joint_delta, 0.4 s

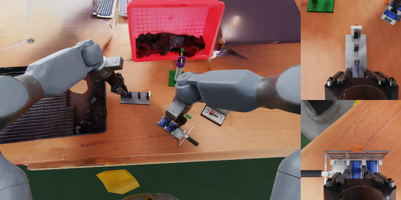R joints 49 68 -115 89 32 9 -45, 434 -117 15, -15 12 -98, 66 75 -1, 26. L joints -41 -72 108 -58 -63 7 55, 597 81 52, -4 -34 -94, -99 10 0, 22. Camera 155 0 901, 43 -3 -90, -5 -100 1

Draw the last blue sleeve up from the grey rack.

R500500500499501500500515 L500500500500500500500478
